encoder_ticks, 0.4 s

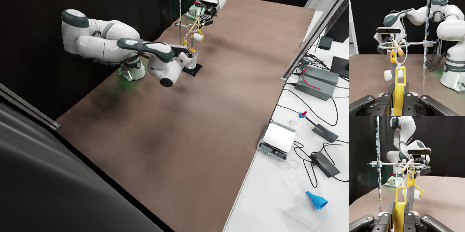R joints -97 62 82 -145 21 116 -120, 356 -360 260, -28 96 -7, 96 28 -1, 17. L joints -52 14 -2 -125 -128 130 149, 319 -110 271, -3 -98 -17, -100 3 0, 16. Camera 844 -1138 868, -35 42 -84, 83 56 -6
944,2749,2981,402,2285,3362,683,17,1453,2211,2023,623,588,3528,3740,16

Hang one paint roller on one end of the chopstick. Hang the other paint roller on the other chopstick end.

945,2752,2977,402,2295,3362,673,0,1452,2214,2023,627,588,3531,3740,0
